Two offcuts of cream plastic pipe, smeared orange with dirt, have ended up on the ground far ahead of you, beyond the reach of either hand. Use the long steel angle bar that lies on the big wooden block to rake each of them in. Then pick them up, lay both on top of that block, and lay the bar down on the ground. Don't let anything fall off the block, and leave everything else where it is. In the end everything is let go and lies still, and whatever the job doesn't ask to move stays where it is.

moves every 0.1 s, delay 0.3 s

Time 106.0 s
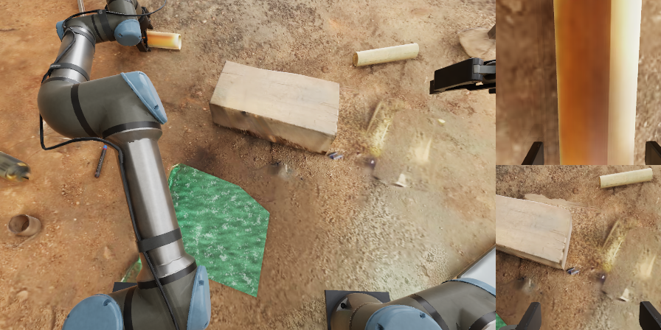C566 R586588326501587548600499500087 L401693479496593537508463593087

L500500500500500500460
L500500500500500500460
L500500500500500500460
hold
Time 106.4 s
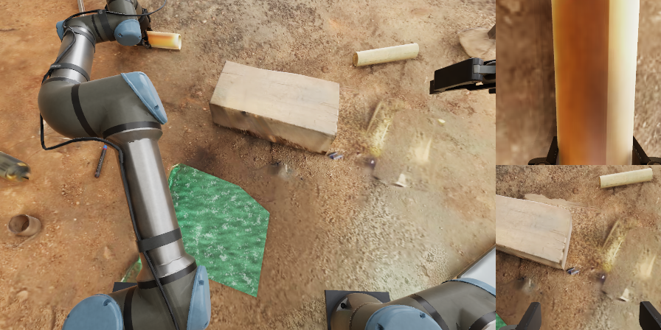C566 R586588326501587548600499500087 L401693479496593537508463593057

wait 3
L500495500
L500489500
L500484500
L500479501
L500485501
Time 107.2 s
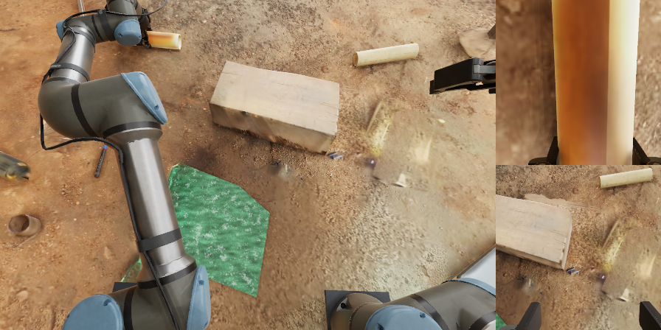C566 R586588326501587548600499500087 L401693479496593537508463593057

L500491501
L500495501
L500495501
L500495501
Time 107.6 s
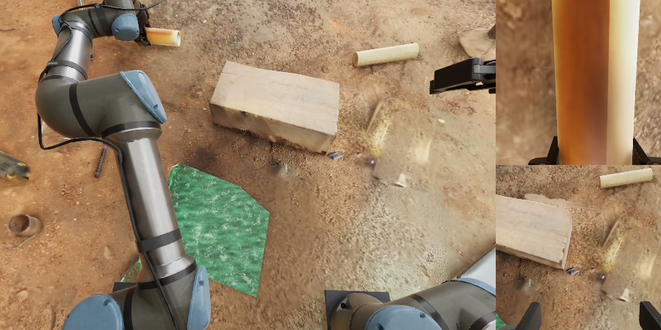C566 R586588326501587548600499500087 L401689479496593537508463593057

L499495501
L499496501
L500497500
hold
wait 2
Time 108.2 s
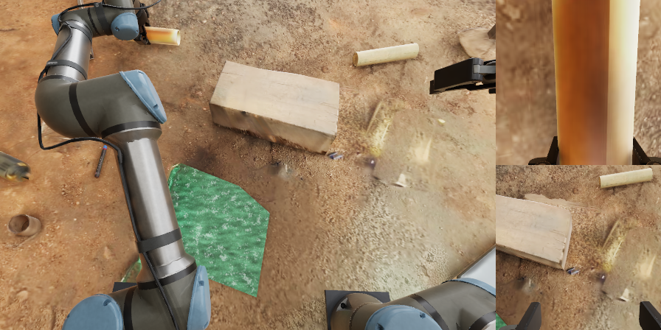C566 R586588326501587548600499500087 L401688479496593537508463593057

hold
L504498499
L517491494
L536479487500502499490
L555468477500503499490
L567461467500504499490
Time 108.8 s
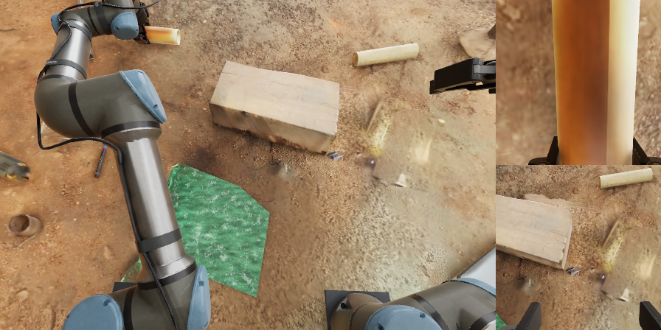C566 R586588326501587548600499500087 L402687479496593537508463593057

L576459455500504499490
L579459445500505499490
L579461436500505499490
L574465431500505499490
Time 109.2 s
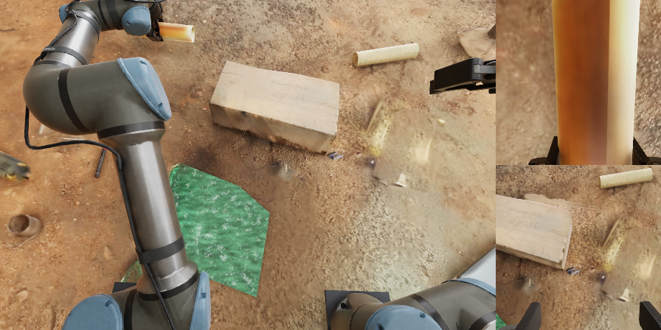C566 R586588326501587548600499500087 L419678472498593537510463592057

L565471430500504499490
L553479435500504499490
L539486448
L524492466
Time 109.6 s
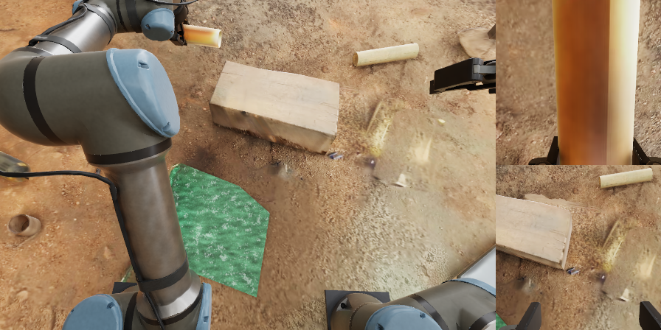C566 R586588326501587548600499500087 L450662447502593537516463592057

L511496485
L503499496
hold
hold
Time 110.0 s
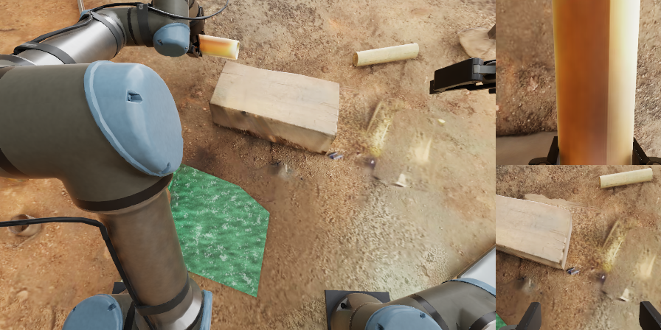C566 R586588326501587548600499500087 L463657429503593537518463591057

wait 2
L514503492499501499490
L548510470499503499490
L587517441499505498490
L606521418500506498490
L595519416500506498490
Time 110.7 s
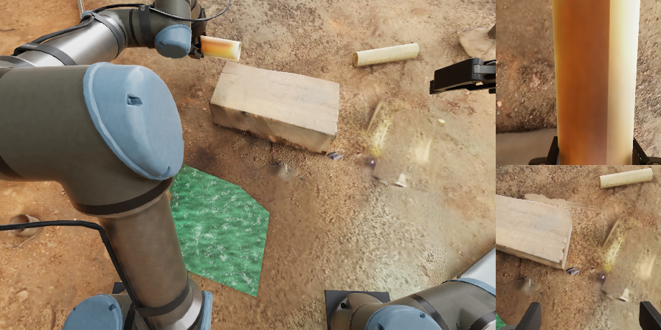C566 R586588326501587548600499500087 L467658427504593537519463591057

L564514436500505499490
L529506469
L506501493
L500500500
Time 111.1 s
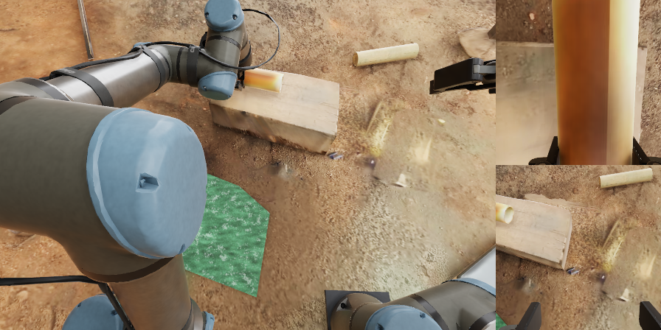C566 R586588326501587548600499500087 L501665400509593536525463590057

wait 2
L500502500
L500504500
L500505500
L500507500
L500506500
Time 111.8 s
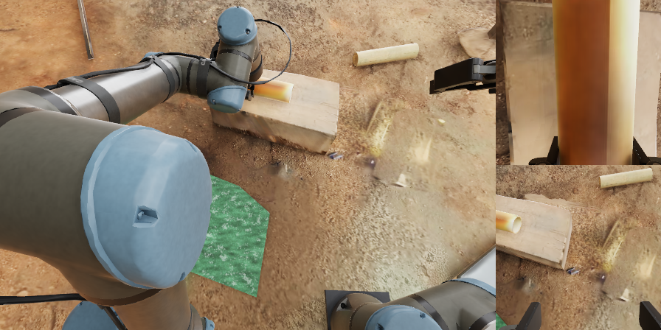C566 R586588326501587548600499500087 L505666395509593536526463589057

L500506499
L500505499
L500506499
L500506500
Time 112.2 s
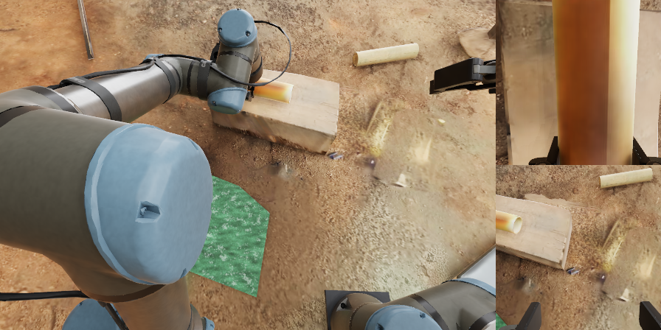C566 R586588326501587548600499500087 L505667396509593536526463589057

L500506499
L500505499
L500505499
L500505500
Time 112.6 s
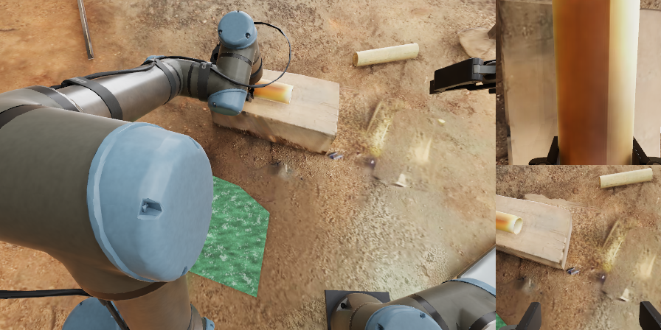C566 R586588326501587548600499500087 L505668396509593536526463589057

L500506500
L500506499
L500506499
L500505499
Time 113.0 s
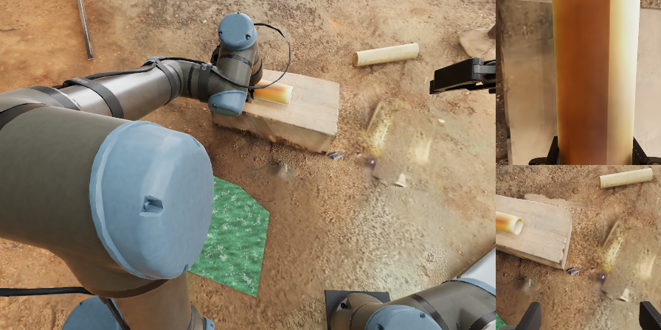C566 R586588326501587548600499500087 L505669396509593536526463589057

L500504500
L500503499
L500503499
hold
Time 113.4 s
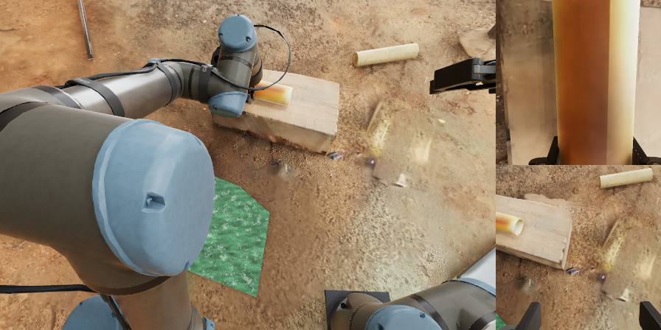C566 R586588326501587548600499500087 L505670396509593536526463589057

hold
hold
L500500500500499500531
L500500500500499500531
L500500500500500500531
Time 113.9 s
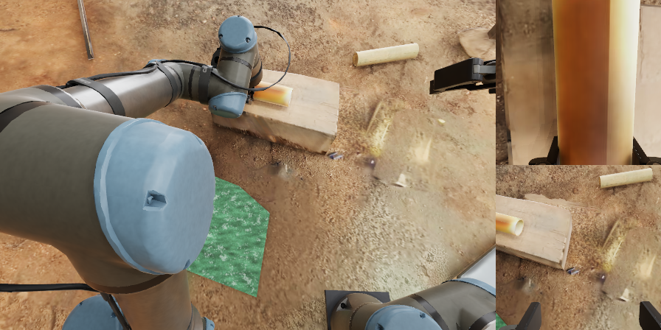C566 R586588326501587548600499500087 L505671395509593536526463589057

L500499500500500500524
L500499500500500500512
hold
hold
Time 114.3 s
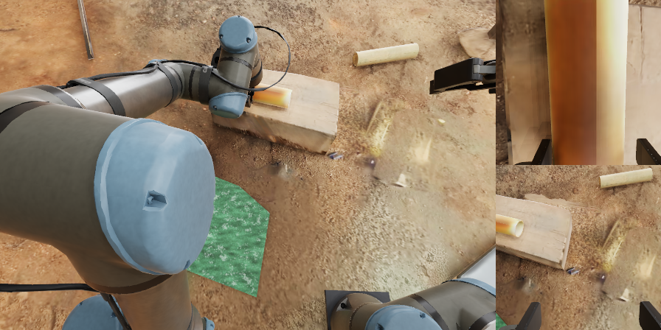C566 R586588326501587548600499500087 L505671395509593536525463590075

hold
L499494498
L499489497
L499484495
L498485494
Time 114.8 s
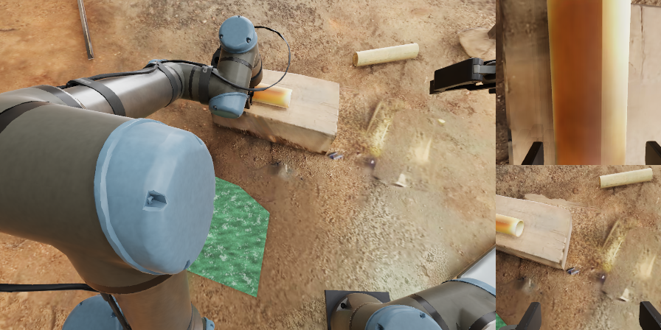C566 R586588326501587548600499500087 L505671395509593535525463590087

L498484494
L498486494
L499485495
L498485494
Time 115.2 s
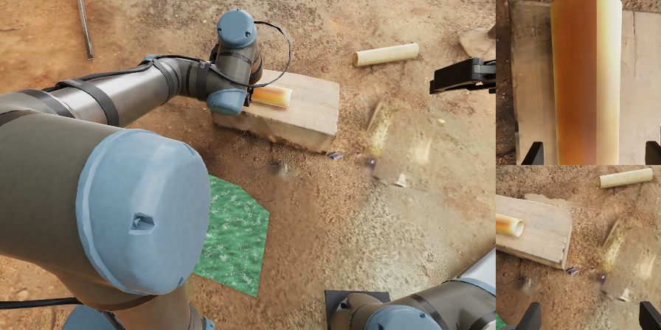C566 R586588326501587548600499500087 L505666394509593536525463590087

L499490496
L499495499
hold
hold
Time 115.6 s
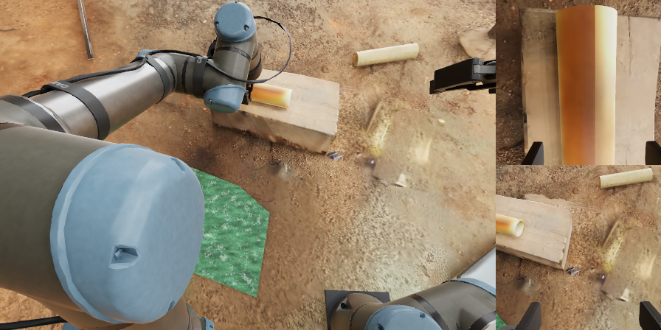C566 R586588326501587548600499500087 L504661392509593536525463590087

L489496502
L459486507
L417471511499500500500
L380458508498500501500
L359449498
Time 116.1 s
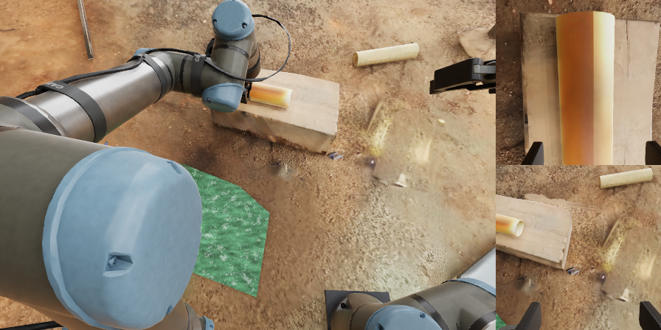C566 R586588326501587548600499500087 L501659392509593536525463590087

L354447483
L363449470
L383455462502500499500
L411465464
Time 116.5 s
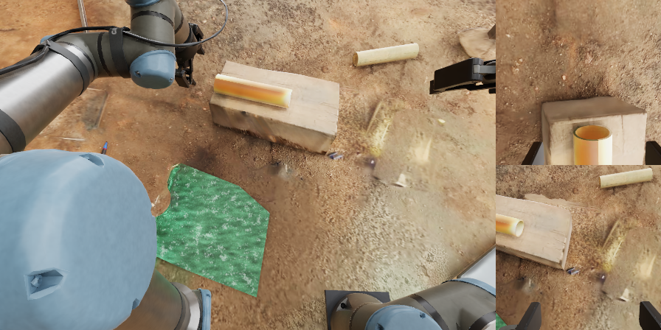C566 R586588326501587548600499500087 L458644393508594534526465590087

L445478474
L477490488
L495496497
hold
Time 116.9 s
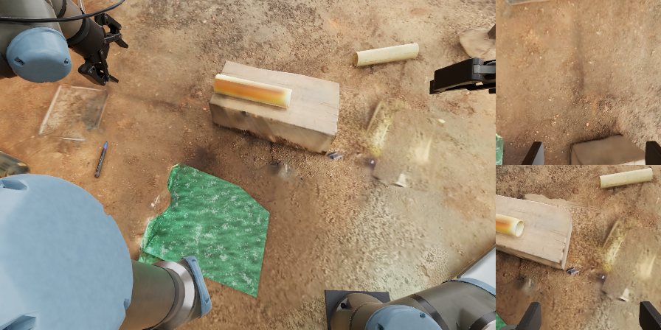C566 R586588326501587548600499500087 L418629381509593535525464590087

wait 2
R500499502
R499497509500502501500
R499494520500505502500
R498491533499509504500
R498490544499511505500
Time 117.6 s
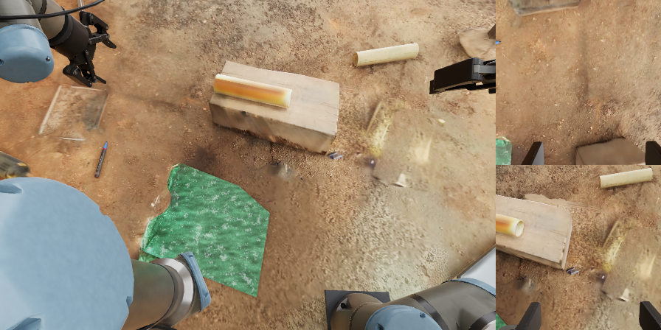C566 R586588326501587548600499500087 L415627379509593535525464590087

R499491555499513505500
R500494565499515506500
R503498576499517507500
R505505585499519508500
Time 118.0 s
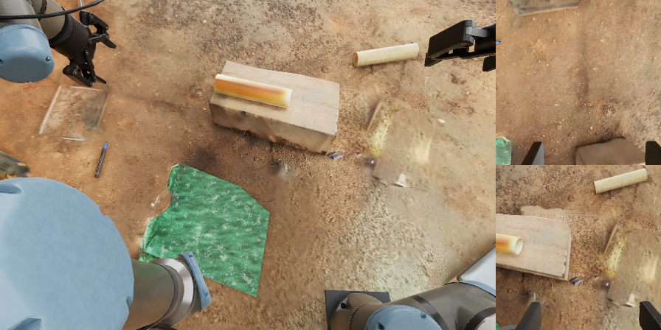C566 R586585336502588547600503491087 L415627379509593535525464590087

R509513591499520508500
R513523597499521508500
R519533600499522509500
R524545602499522509500
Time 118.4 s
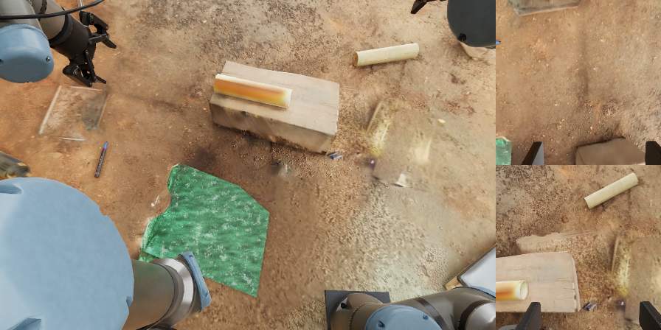C566 R587585366504589546594512467087 L415627379509593535525464590087

R530555601499523509500
R535566598499523509500
R539576592499523509500
R542585583500523509500
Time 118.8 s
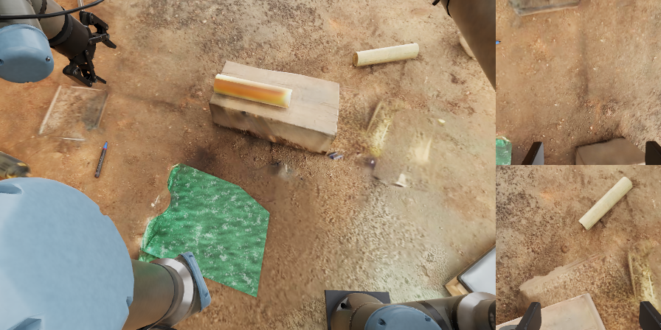C566 R594598403507590543579521443087 L415627379509593535525464590087

R545591575500522508500
R547595565500521508500
R546595555500520508500
R544594544500519507500
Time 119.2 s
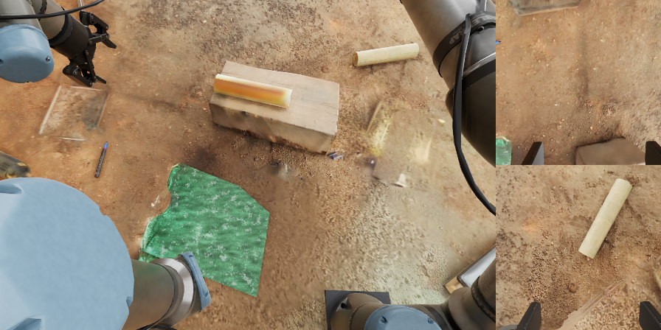C566 R608626436509591540557529423087 L415627379509593535525464590087

R541589535500517506500
R538582526500515505500
R533571518500513505500
R526559512500511504500
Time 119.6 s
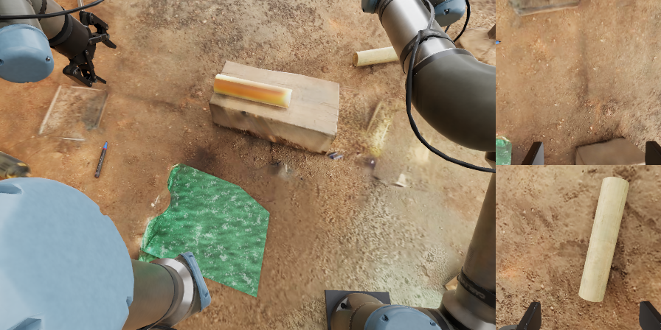C566 R625660455510592538533533411087 L415627379509593535525464590087

R519544508500507503500
R512527504500504502500
R506512502
R501503500
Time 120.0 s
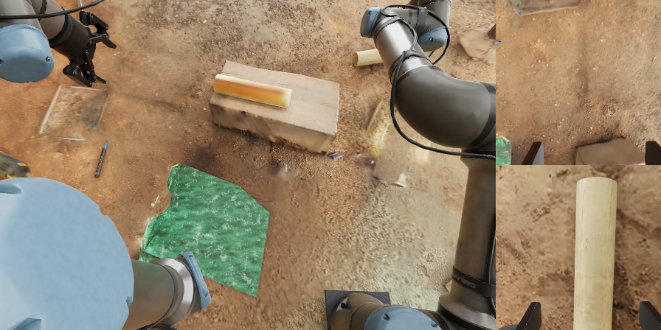C566 R636685462510593536516534407087 L415627379509593535525464590087

hold
hold
hold
hold
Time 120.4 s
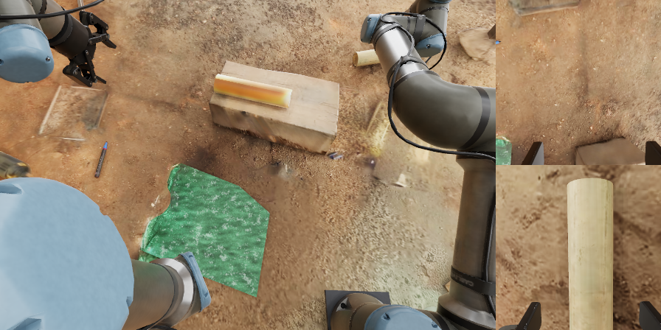C566 R638689463510593536514534407087 L415627379509593535525464590087

R501505502
R501510504499500500500
R501515505498500500500
R502517504497500500500
R502517504
R502517505
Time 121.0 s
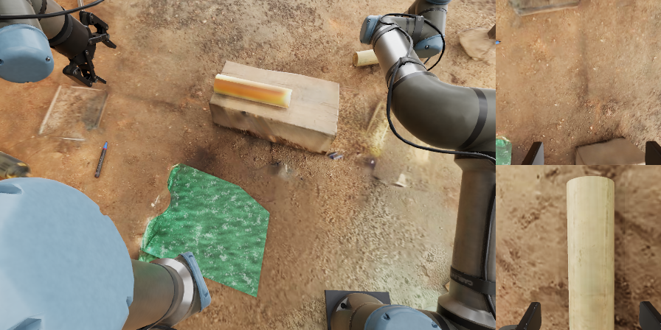C566 R638691463510593535514534407087 L415627379509593535525464590087

R502517504
R502516504499500500500
R502511502
R502510502
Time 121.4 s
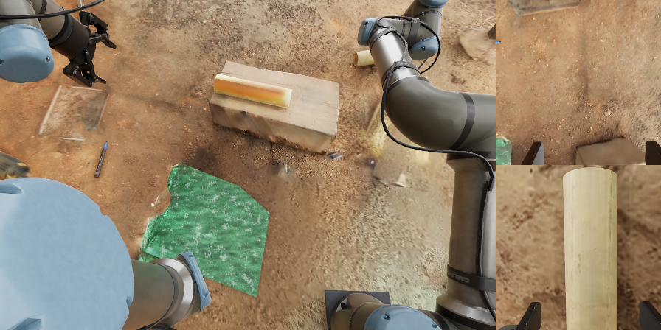C566 R639696465510594534514532406087 L415627379509593535525464590087

R502511502
R502512503
R501511502
R501510502
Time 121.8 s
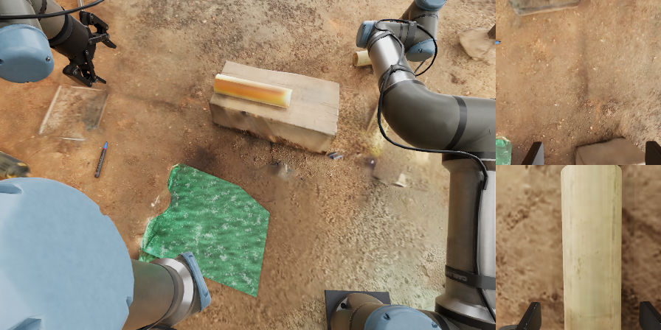C566 R639700467510594533514532406087 L415627379509593535525464590087

R501510502
R502509502
R501506500499500500460
R501504499499500500460
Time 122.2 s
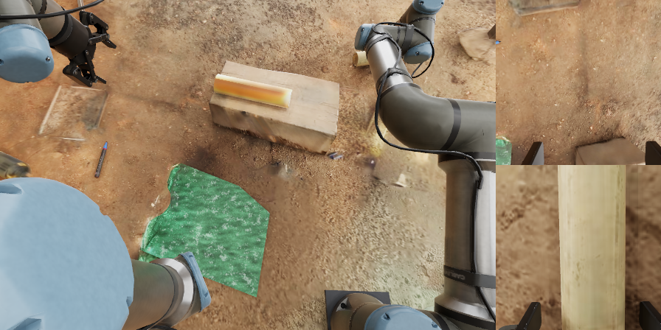C566 R639703468510594533514532406087 L415627379509593535525464590087

R501502499499500500460
R501503500500500500460
R501503499500500500460
R501503499500500500460
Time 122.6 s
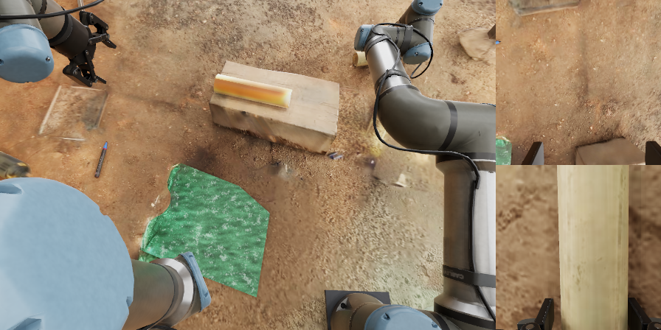C566 R639704468510594533514531406060 L415627379509593535525464590087

R500500500500500500460
R500500500
hold
hold
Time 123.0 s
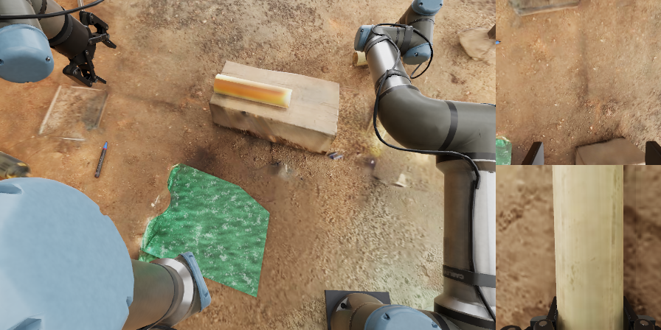C566 R640704468510594533514532406052 L415627379509593535525464590087

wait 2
R500495500
R500489500
R500484500
R500480501
R500486501
R500492500
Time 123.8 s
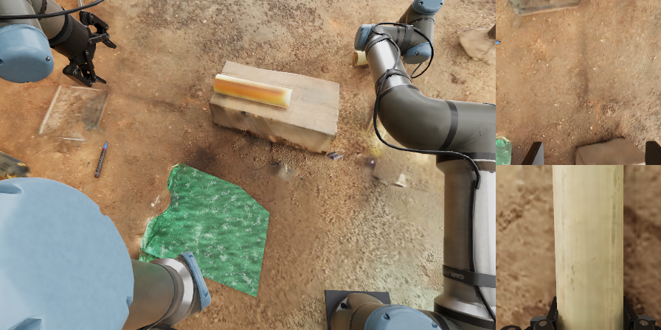C566 R640703468510594533513531406052 L415627379509593535525464590087

R500496501
R500497500
R500497501
hold
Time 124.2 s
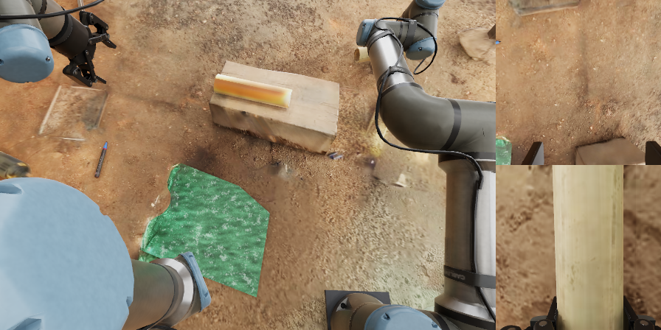C566 R640700468510594533513531406052 L415627379509593535525464590087

R500497501
R500498501
hold
hold
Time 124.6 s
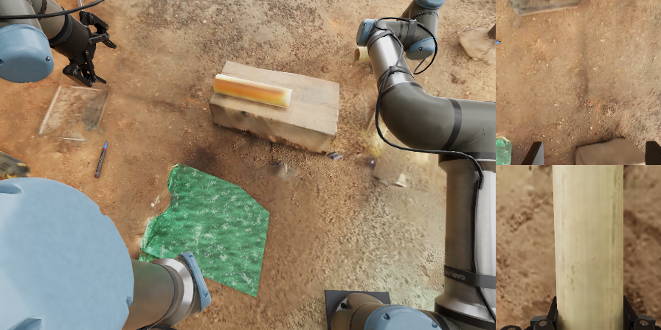C566 R640700468510594533514532406052 L415627379509593535525464590087

hold
hold
R496497499
R483487497500502500490
